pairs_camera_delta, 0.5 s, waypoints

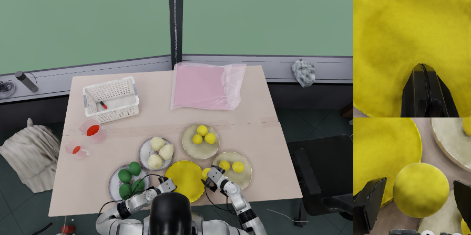R 148 266 1036, -54 -23 81, 64 -74 22, 76. L -7 333 1041, 68 -5 73, 48 78 -40, 0. Camera 1097, -1 -44 -90

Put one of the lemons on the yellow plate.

R: position x=-5 y=+1 z=+11 rotation rx=-0.2 ry=+0.1 rz=-0.1 grip=-46 | L: position x=+1 y=+6 z=+14 rotation rx=+0.3 ry=+0.2 rz=-0.1
